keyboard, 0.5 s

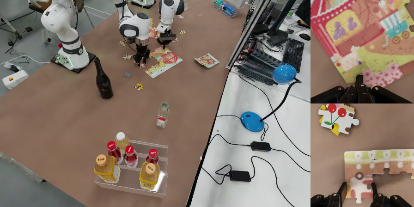R -47 857 944, -1 100 0, 76 1 65, 48. L 123 858 1146, 1 100 1, -98 1 -20, 0. Camera 873, 5 82 56, 100 -6 0

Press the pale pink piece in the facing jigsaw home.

R> f4 x48
